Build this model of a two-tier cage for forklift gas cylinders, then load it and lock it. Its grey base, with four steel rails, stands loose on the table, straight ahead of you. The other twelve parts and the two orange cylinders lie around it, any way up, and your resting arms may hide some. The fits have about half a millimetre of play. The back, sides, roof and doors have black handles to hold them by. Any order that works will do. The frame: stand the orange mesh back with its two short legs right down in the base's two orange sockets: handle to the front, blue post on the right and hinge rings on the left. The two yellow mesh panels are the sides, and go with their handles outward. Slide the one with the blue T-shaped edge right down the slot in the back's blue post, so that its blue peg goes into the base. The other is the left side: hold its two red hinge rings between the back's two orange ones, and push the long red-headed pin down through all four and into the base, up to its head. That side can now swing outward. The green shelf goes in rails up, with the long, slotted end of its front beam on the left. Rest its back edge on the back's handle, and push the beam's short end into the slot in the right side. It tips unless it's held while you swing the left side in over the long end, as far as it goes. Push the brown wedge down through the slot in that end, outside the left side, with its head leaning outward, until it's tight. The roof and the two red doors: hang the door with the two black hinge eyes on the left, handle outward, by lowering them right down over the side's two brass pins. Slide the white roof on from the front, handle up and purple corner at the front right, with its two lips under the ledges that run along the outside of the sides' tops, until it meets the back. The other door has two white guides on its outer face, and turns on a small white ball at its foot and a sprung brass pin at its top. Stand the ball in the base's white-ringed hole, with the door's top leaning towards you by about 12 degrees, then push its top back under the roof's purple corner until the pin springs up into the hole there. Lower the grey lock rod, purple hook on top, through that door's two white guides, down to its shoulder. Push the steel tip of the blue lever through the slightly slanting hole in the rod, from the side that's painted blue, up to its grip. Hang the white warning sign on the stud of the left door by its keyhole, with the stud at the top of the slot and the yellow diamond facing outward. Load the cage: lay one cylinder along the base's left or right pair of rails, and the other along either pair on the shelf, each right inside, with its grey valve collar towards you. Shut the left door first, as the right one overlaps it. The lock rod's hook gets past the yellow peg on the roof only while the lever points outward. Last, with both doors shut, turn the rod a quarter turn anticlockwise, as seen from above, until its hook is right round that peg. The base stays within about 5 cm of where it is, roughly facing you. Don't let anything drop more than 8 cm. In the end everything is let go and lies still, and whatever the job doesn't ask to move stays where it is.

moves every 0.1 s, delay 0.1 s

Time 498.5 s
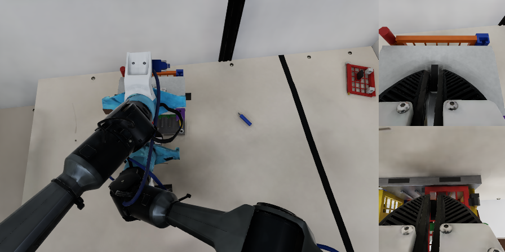C565 R470661320501565576400500501007 L473632337499572569600500501008

L499502504
L499502504
L499501504
L499501504
L499501503
L499501502
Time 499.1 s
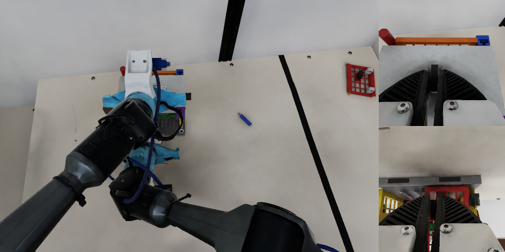C565 R470661320501565576400500501007 L473632337499572569600500501008

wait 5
R501499498 L501501499
R501499498 L504501498
R502499496500499500494 L506500496
R502499493500498500494 L509500493
R504500491 L509501492
R505500489500497500494 L511500490
R506500488 L512500489500499499492
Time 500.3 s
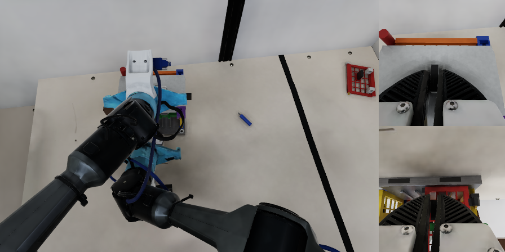C565 R471661320499564576400500499007 L474632337498572569600500503008

R506499487499497500494 L512501488
R507499486 L513501488500499500492
R507499486499497499494 L513501487
R505499488 L512500488
R504499489 L512500489500501500492
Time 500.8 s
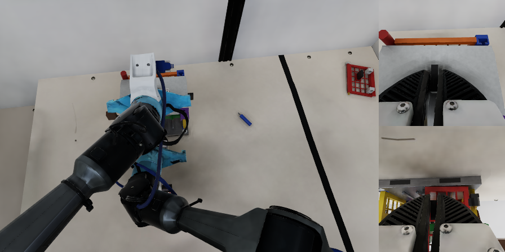C565 R474661318497565576400500496007 L475632335496572569600499507008

R504499488500498500494 L513501488500501500492
R504499488 L513500489
R504499489 L512500489499501500492
R502499491 L511500491
R501499492 L511500492
